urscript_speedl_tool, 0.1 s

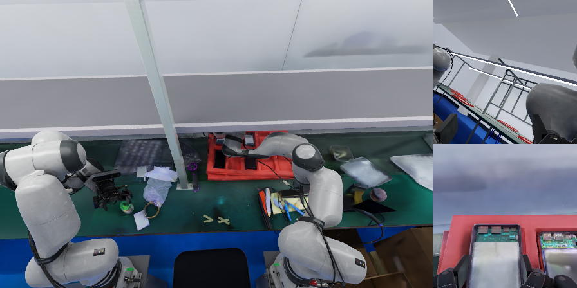R 21 1041 912, 4 81 59, 100 0 -8, 65. L -411 814 327, 68 -38 -62, -72 -46 -51, 89. Camera 1104, -1 78 62, 100 1 0

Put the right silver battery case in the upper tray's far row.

speedl(in_tool([-0.010, 0.005, 0.012, 0.00, 0.00, 0.00]), a=5) # right
rq_move(184) # right
speedl(in_tool([0.000, 0.000, 0.000, 0.00, 0.00, 0.00]), a=5) # left
rq_move(1) # left
